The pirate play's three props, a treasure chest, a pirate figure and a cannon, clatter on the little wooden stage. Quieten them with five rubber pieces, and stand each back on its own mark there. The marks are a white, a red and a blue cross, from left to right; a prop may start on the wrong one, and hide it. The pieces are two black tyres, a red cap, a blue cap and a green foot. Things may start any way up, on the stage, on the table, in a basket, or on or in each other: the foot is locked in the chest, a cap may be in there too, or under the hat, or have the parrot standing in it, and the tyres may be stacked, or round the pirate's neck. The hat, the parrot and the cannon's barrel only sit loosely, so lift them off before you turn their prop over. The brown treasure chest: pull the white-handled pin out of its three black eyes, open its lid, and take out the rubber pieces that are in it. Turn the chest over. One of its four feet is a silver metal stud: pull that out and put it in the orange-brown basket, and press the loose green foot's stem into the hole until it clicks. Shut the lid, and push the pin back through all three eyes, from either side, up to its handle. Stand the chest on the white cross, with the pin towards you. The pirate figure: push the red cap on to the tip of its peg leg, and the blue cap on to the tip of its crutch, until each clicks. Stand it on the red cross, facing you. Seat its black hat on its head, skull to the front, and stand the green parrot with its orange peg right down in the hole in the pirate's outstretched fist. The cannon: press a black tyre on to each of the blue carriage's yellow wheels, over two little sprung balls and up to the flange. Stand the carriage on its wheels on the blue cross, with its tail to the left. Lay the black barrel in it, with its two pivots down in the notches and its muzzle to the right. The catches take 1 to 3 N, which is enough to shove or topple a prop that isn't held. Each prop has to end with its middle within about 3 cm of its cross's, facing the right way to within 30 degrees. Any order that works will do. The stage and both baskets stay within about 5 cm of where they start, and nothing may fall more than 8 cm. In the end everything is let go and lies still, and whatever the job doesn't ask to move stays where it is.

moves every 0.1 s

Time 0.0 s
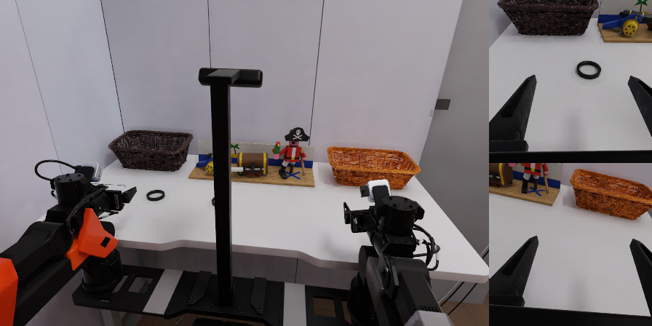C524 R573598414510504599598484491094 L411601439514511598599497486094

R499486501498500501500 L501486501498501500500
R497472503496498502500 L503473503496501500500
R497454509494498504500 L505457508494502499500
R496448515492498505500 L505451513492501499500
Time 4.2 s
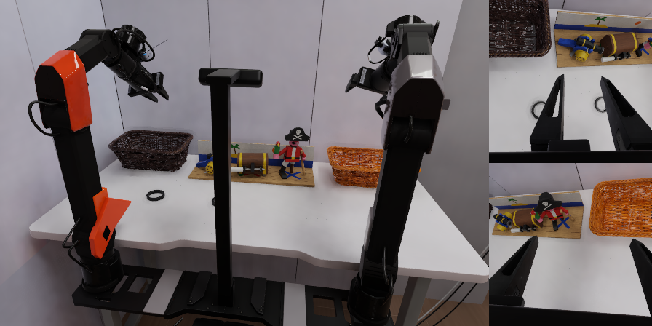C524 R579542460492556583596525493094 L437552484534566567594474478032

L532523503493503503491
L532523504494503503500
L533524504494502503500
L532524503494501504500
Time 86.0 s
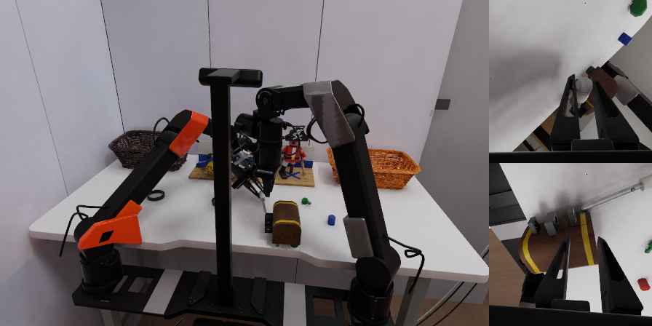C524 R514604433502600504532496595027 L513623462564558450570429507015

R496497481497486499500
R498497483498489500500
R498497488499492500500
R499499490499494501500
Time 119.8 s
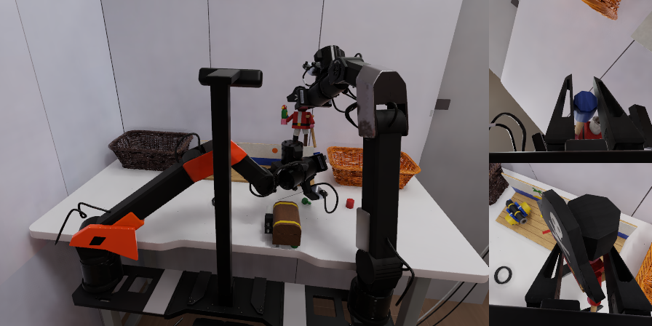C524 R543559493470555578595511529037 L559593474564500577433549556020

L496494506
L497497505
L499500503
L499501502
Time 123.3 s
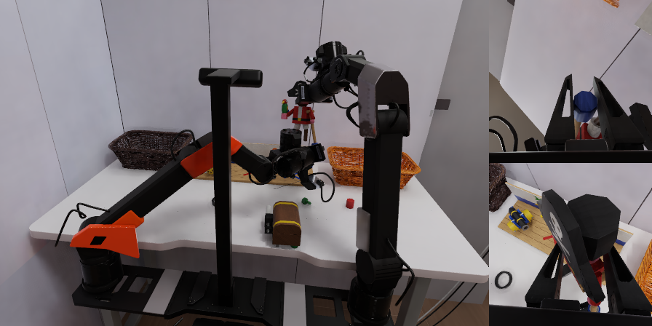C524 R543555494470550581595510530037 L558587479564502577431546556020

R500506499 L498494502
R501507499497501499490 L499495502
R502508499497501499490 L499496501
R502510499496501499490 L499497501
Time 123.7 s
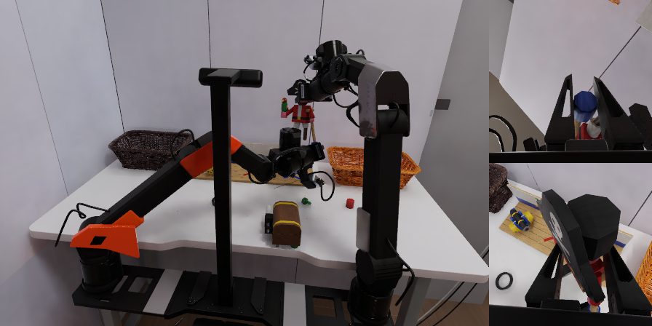C524 R543554494469549581595510530037 L558587480564502577431547556020

R502510498496501499490 L499498501
R502510499496501499490
R502511498496501499490
R502511498496501499490
R502511499496501498490
R502512499496501498490
R501512499496501499490
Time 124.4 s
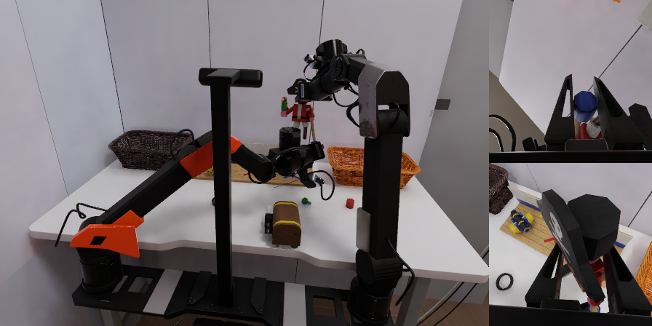C524 R543553494469549582595510530037 L558586480564501577432547556020

R501513499495500499490
R502513498495500499490
R502513498495501498490
R502513498495501498490
R502514498495501498490
R502514498495501499490
R502514498495501499490
R502514499495501499490 L501504498
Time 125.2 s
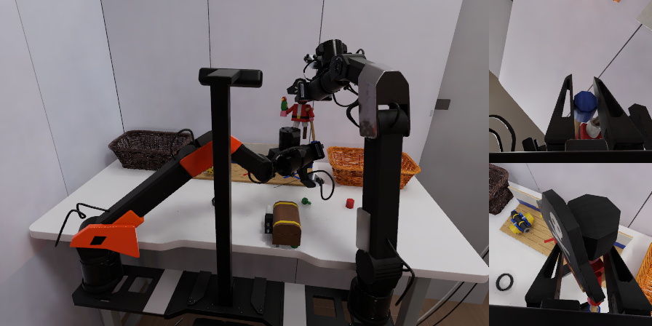C524 R543553494469549582595510530037 L558586480564501577432547556020

R503513499495501498490 L502506496
R503513498495501498490 L502507495501500501490
R503513499495501498490 L502504493504500502490
R503513500496501499490 L502500492507499502490
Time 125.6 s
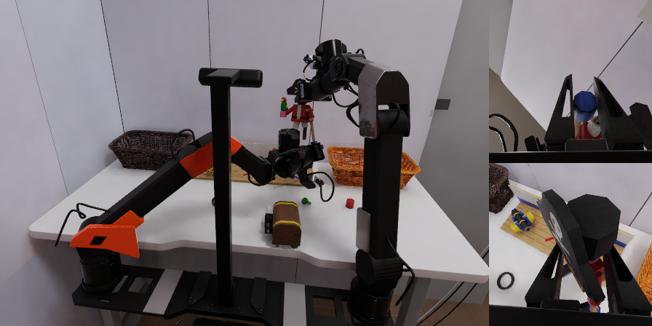C524 R542553493469549581595510530037 L557586480563498578431544557020

R503512500496501499490 L503501492504500501490
R502512500496501498490 L504501492
R502511500496501498490 L504501493
R503511501497501498490 L504501493
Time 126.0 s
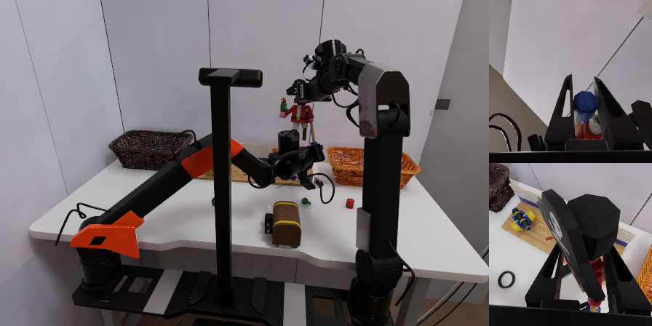C524 R542554493469550581595510530037 L557586479562497578430543557020

R503511501497501498490 L504501494
R503511501497501499490 L504501494
R503510501497501499490 L503501495
R503510501497501498490 L503501496
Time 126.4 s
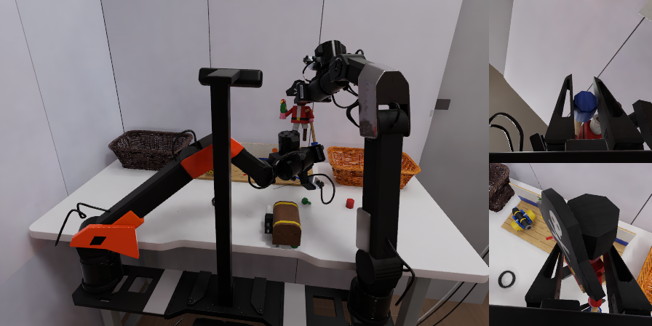C524 R542554493469550581595511530037 L557586478562497578430543558020

R503509502497501498490 L502501497
R503509502497500498490 L501501498
R503508502
R502508503
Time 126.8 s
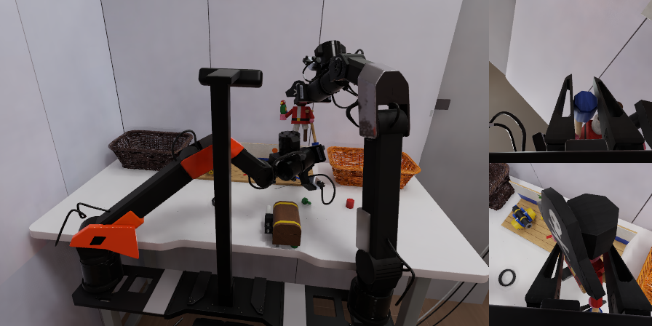C524 R542555492468551580595511531037 L558586478563496577431543558020

R502507502
R502507502
R502506502
R502506502
R502506502
R502506501
R502505501
R502506501
R502505501
R502505501
R502505501
R502505501
R502505501
R502505501
R502505501
R502505501 L500499497497499498490
R502505501 L500499494495499497490
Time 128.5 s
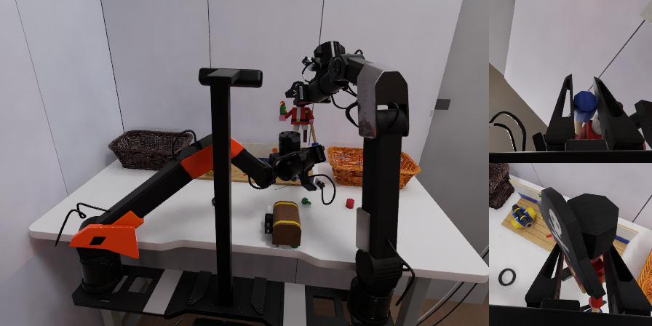C524 R541555493468552579595511531037 L558586477563498578431545557020

R503505501 L500497495496499498490
R503503502 L499493498
R503502502 L499490501
R503502502 L499488502
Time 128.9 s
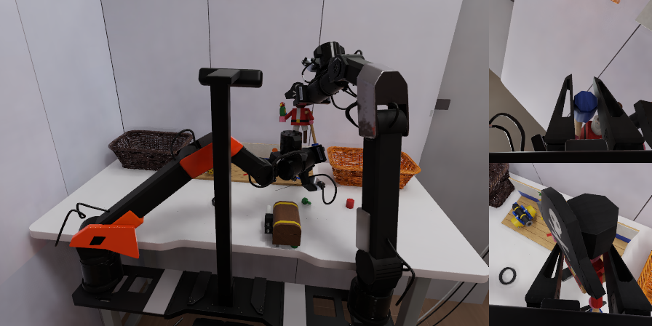C524 R541556492468553579594511531037 L558587477562501578430546555020

R503502502 L498486503
R503503502 L497484504
R503503502 L496482506500500497490
R503503501 L495480508500499496490
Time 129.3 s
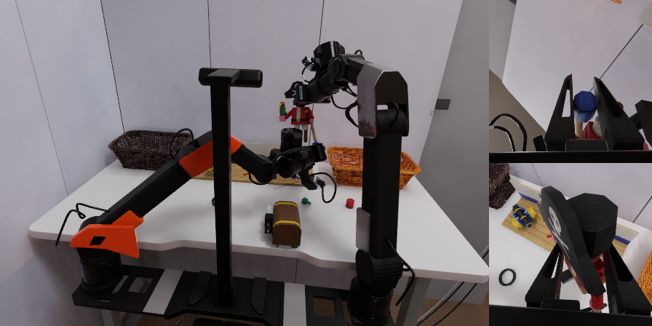C524 R541555493468552580594511531037 L558586477564502577431545556020

R504504501 L494479509501499496490
R504506501 L494479509501498496490
R504507500 L494480509501498496490
R504508500 L494481509501498496490
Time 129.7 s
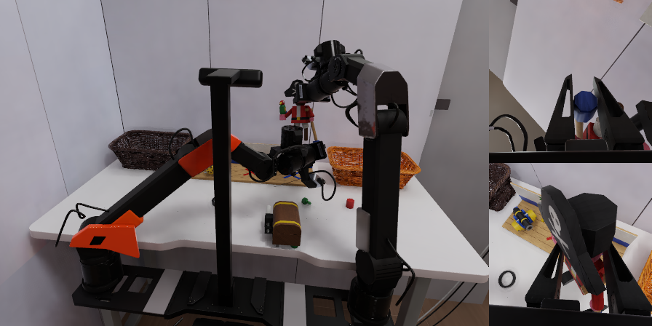C524 R541554493468550580594510531037 L558585477564503577431545556020

R504508499497502499490 L493482508501498495490
R504509499497502499490 L493483508501498495490
R504509499497501499490 L493483508501497495490
R504509499497501499490 L493483508502497495490
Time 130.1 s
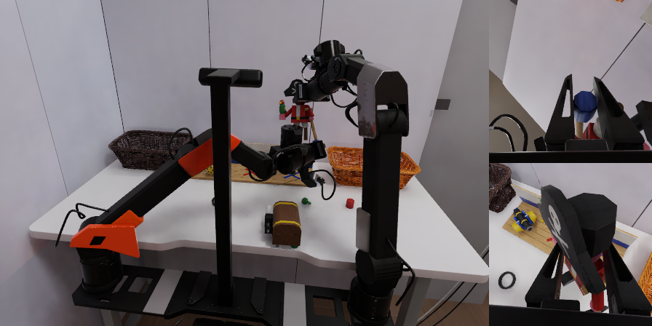C524 R541553493468549581594510532037 L558584477564503577431545556020

R505510498497501499490 L494484507502498496490
R506511498496502498490 L495486505501498496490
R506513498495502498490 L495488505501498497490
R506513498495502498490 L495488505501498497490
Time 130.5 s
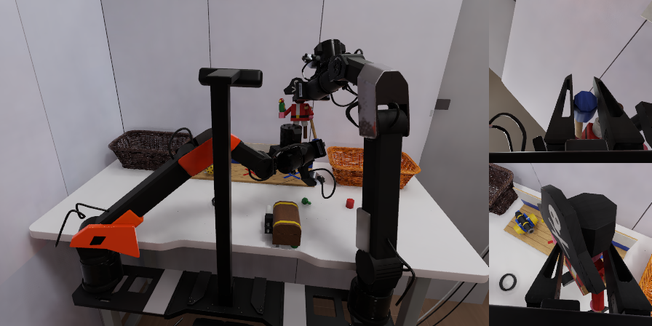C524 R541552494467548581594511532037 L558583478564502577431546556020

R506514498495502498490 L496489505501498497490
R506514498495502498490 L495488505501498497490
R506514498495502498490 L495489504501498497490
R506514498494502498490 L495489504501498497490
R506514498494502498490 L495489505501498497490
R506515498495502498490 L496489504501498497490
R506516498495502498490 L496490505
R506516498494502498490 L496490505
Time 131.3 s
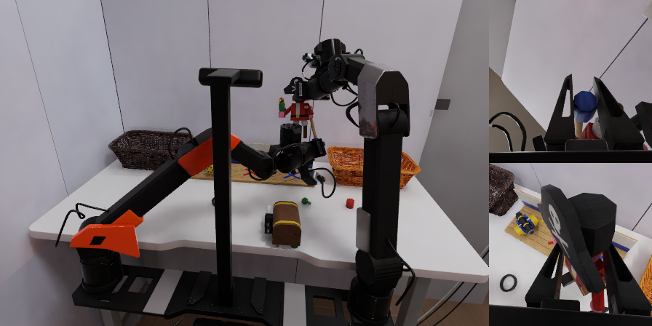C524 R540552494467547582594511532037 L558583478564501577431546556020

R506516498494502498490 L496490505
R506516498494502497490 L496490505
R506516498494502497490 L496491504
R506516498494502498490 L496491504
R506517498494501498490 L495491505
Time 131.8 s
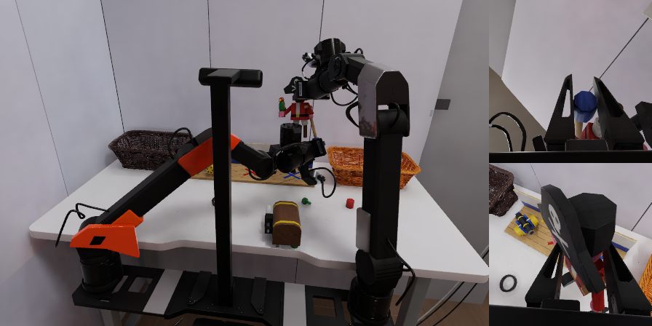C524 R540552493467547582594511532037 L558583478564501577431546556020

R506517498494501498490 L496491505
R506517498494502498490 L496491505
R506517498494502498490 L495491505
R506517498494502498490 L495491505
R506517498494502498490 L497494503
R506516498494502497490 L498496501501499498490
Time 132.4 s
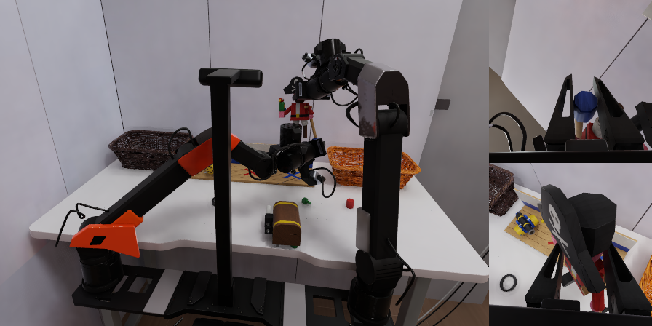C524 R540552493467547582594511532037 L558583478564501577431546556020

R506516498494502497490 L499498500
R507516498494502498490 L500500499
R506515499494502498490 L500501499
R506515499494502498490 L499499499501497497490
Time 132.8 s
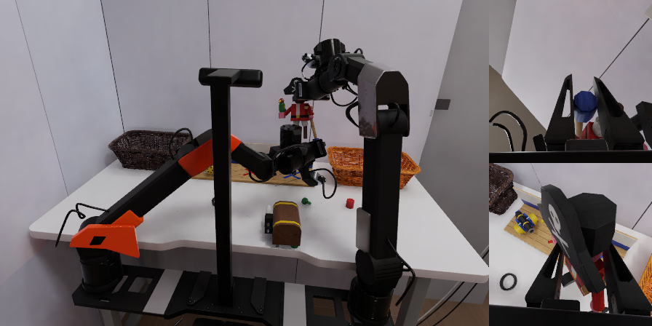C524 R540552493467548581594511531037 L558583477563500577432547556020

R506515499495501498490 L498496498502496495490
R506514499495501498490 L498496499501497496490
R507514500496502498490 L499497499
R507513500496502498490 L499496500
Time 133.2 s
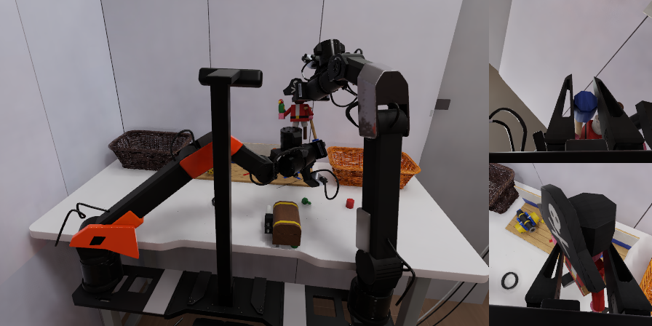C524 R540553493467549581594511532036 L558583477562497579432548555020

R507513500496502498490 L499496500
R508512500496502497490 L499496500
R508512500496502497490 L499496500
R507512500496502498490 L499496500
R507512500496502498490 L499496500
R507512500496502497490 L499496500
R508512500496502497490 L499496500
R507512500496502498490 L499496500
R507512500496502498490 L499496500
R508512500496502498490 L499496500
R507512500496502498490 L502502497499499499490
R507512500496502498490 L505509494497498499490
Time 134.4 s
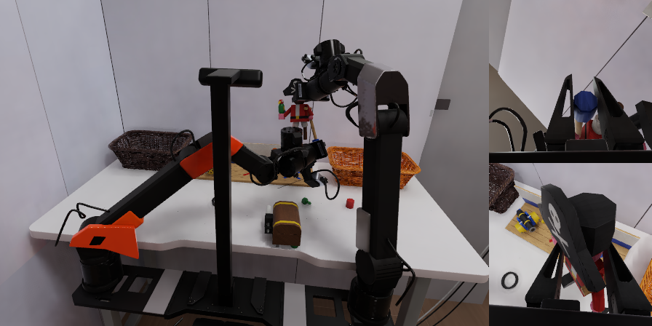C524 R540553493467549581594512532036 L558583477561498579432550554020

R508512500496502497490 L508513491495498499490
R508511500496502498490 L510517489495499500490
R506509501497502498490 L509516492497500501490
R505506502 L509517493497500503490
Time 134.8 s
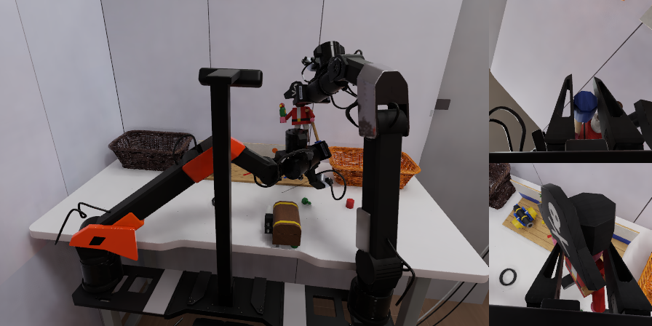C524 R541555493468552579594511531037 L560584475559499581432554550020

R505505502 L509519493497499504490
R504504501 L510521492497499504490
R504502501 L509521492497500504490
R503501501 L510523493497500506490
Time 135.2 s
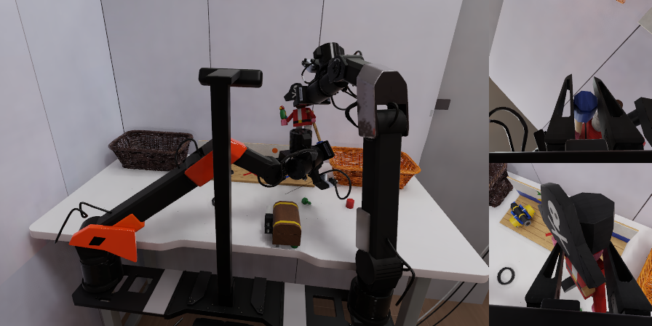C524 R542557493469553579595510530037 L561584474556500583431556547020

R502500501 L510525495498499507490
R502498501 L511526495498498507490
R501498500 L510528495498498507490
R500498500 L509528495498500507490
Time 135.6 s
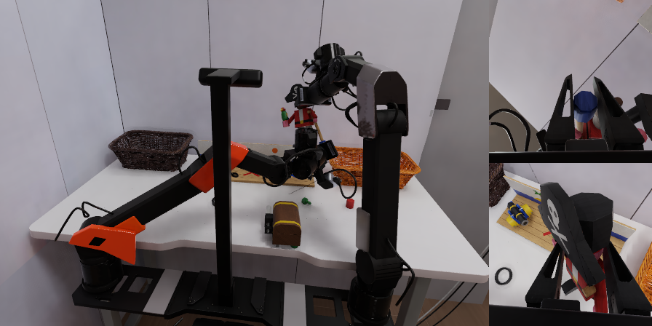C524 R542557493470554579595510530036 L562583474553501585429556544020

R499498499 L508529495498501507490
R498498499 L507529495498502507490
R498498499 L506529495498502507490
R499497499 L506529495498501508490
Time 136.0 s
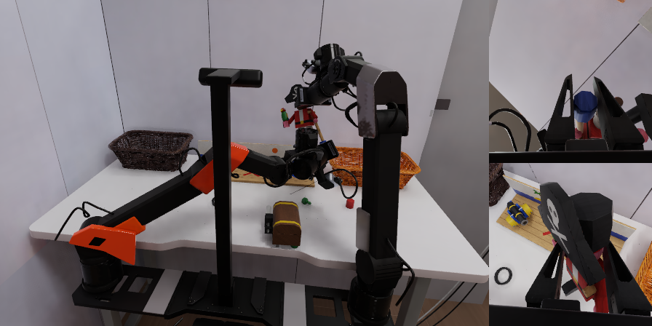C524 R543558493470554579595510529036 L563584474553501585430556544020

R499497500 L506529495498501508490
R499497500 L506526496498501507490
R499496501 L505523496498501506490
R499494501 L504518496499502505490
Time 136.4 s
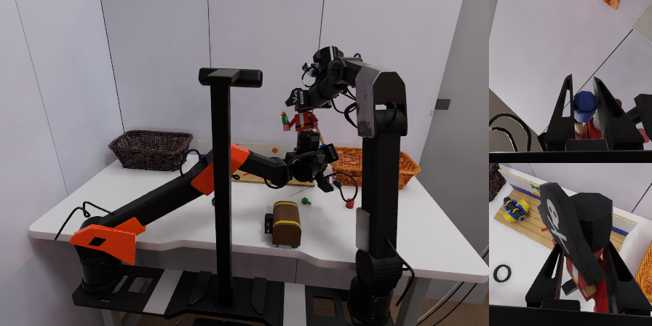C524 R543561493471557577595511528036 L563587475553503585427554543020

R499491502503500501490 L503512496499502503490
R499492502504500501490 L504508494
R500491503504499500490 L504504493
R500494501 L503503495
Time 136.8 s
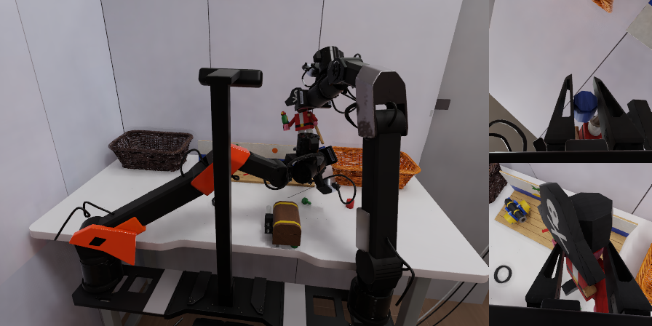C524 R543560493471556577595511529036 L563589475552505585426553542020

R500496500 L503501496
R500498501 L502501497
L501500498
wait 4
R499499500502501502490
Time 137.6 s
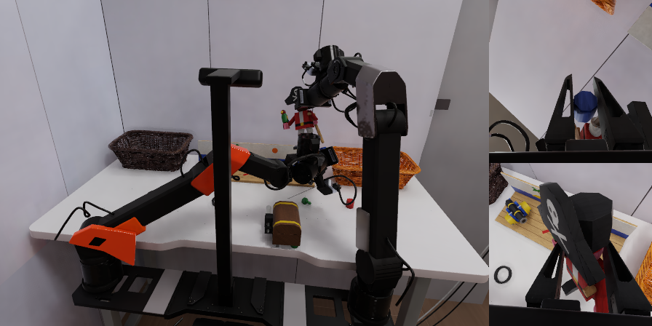C524 R543559494470555578595510529036 L563589474553505585427553543020

R499498499504501504490
R500498498505502505490
R500499496506502505490
R500500497504501503490
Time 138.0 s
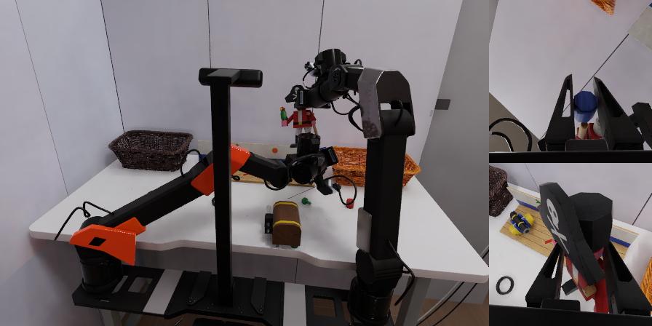C524 R542558494469547583595513528036 L563589474553505585427553543020

R501500497
hold
hold
hold
L497498499499499499490
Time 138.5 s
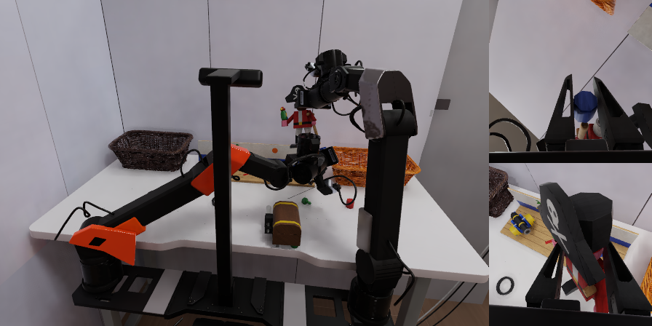C524 R542558493469546583595514528036 L563590474553505585427553543020

L494496498
L494492499499500499490
L494488501
L495490503
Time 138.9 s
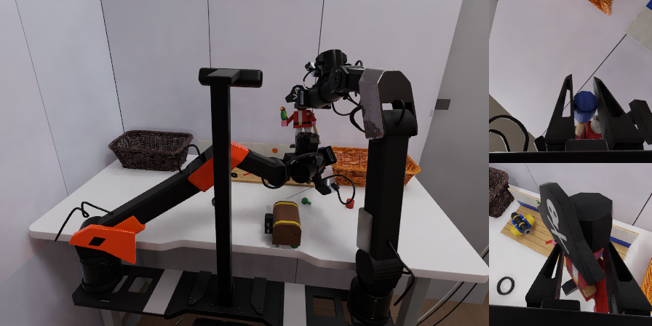C524 R542558493469546583595514528036 L562589474553506584427554542020

L497494502
L499497501
L499497501
L499497502
L499497501
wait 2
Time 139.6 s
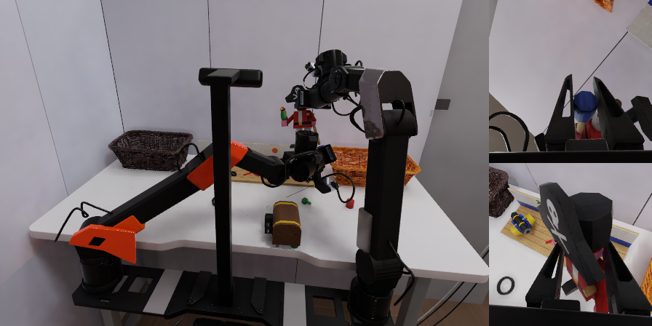C524 R542558493469546583595514528036 L561587474553506584427554542020

hold
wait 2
L499498502499500500490
L497496503
L497496503
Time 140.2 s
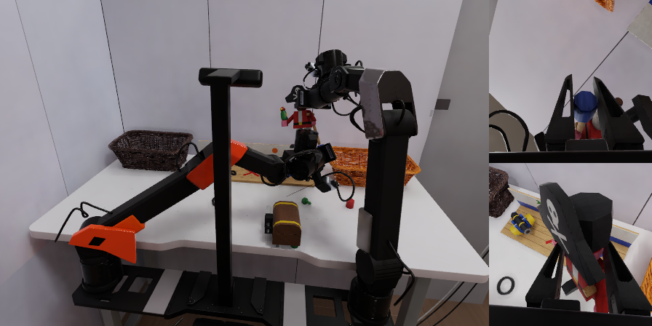C524 R542558493469546583595514528036 L561586474553506584428555542020

L498497502
hold
hold
L500502500
L500502500
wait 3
L500502501
L500503502
L500502502
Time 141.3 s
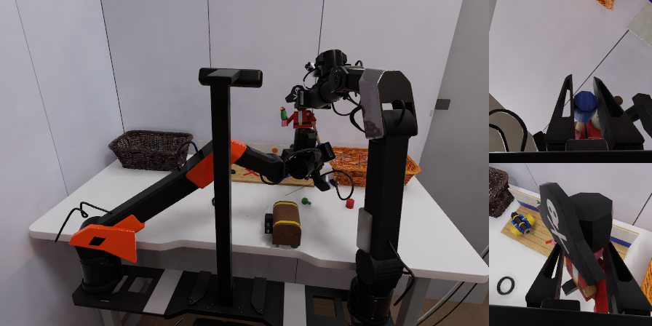C524 R542558493469546583595514528036 L561586474553506584428555542020

L499501502
hold
hold
hold
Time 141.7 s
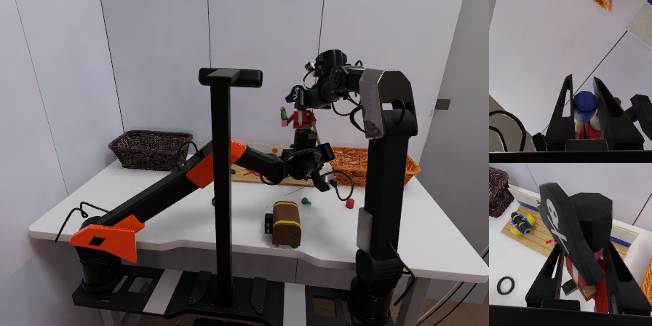C524 R542558493469546583595514528036 L560587475553507584427555542020

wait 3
L500498501
L499496503
L498495504
L498494504
L497492504
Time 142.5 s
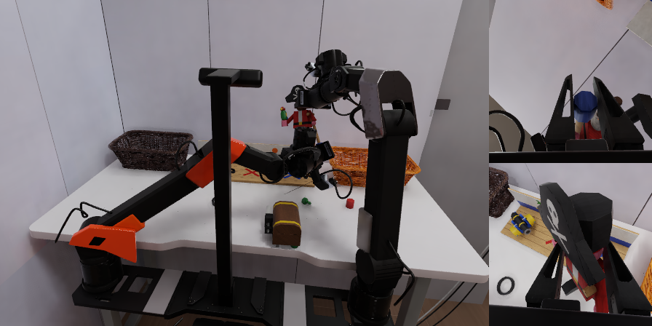C524 R542558493469546583595514528036 L560586475554507584427554542020

L497491505
L496491506
L496490507
L496490508
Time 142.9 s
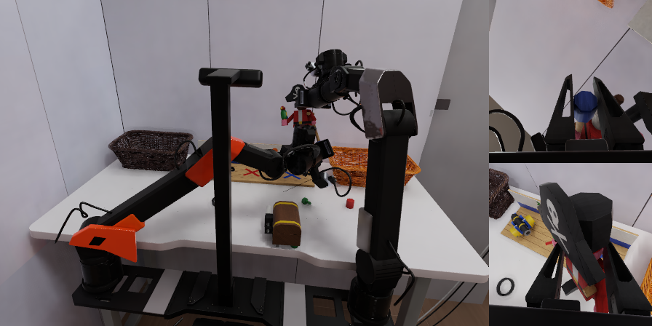C524 R543558493469546583595514528036 L560584476554508584427554542020

L495489509
L496492506
L497495504
L497496504
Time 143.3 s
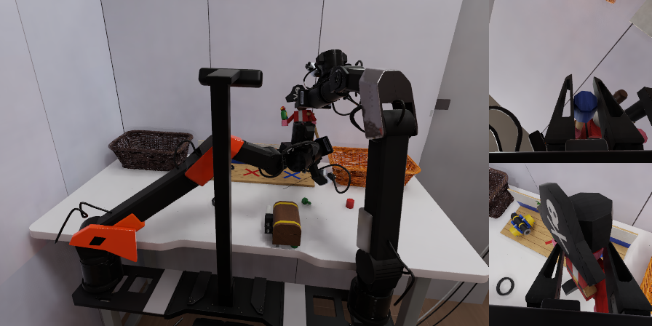C524 R543558493469546583595514528036 L560583477554507584427554542020

L497495504
L497496504
L497496504
L497496503
L498497502
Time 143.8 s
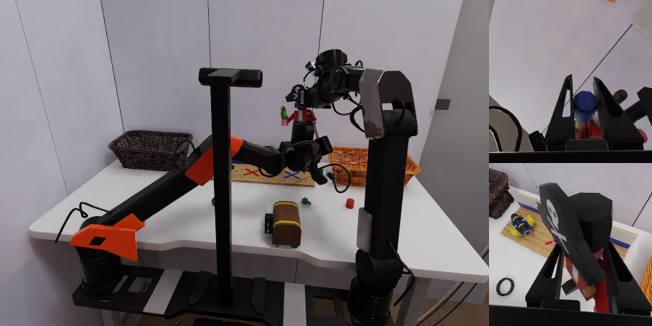C524 R543558493469546583595514528036 L559583478554507584427554542020

L498497502
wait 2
L499498502
L499496503
L499496503
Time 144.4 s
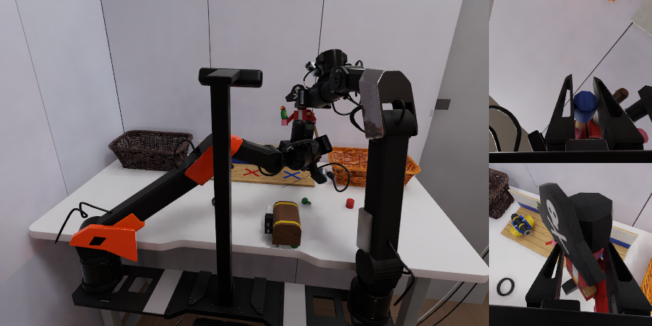C524 R543557493469545583595514528036 L559582478554508584427554542020

L499497502
R500502499 L499498502
R500502499 L499498502
R500501500 L499498502
L499498502
L499498501
R500502499
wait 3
L499500501500500499514
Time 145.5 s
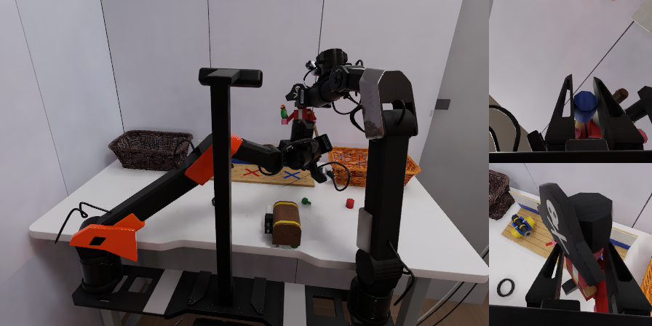C524 R543557493469545584595514528036 L559582478554507584428555542020

L499499501500500499513
L499500501499499500511
R500494504503500501490 L505506493
R500492503503500501490 L506509492499502502500
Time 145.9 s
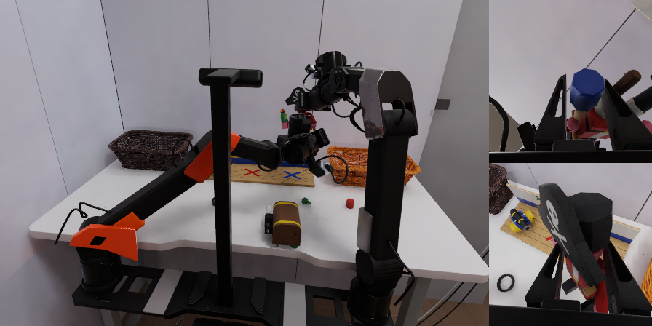C524 R543560493469548582595514528036 L557578481552505585428556540032

R500494502 L506509493
R500495501 L504508496
R500497501 L499506488
R500498501 L495506479501501501500
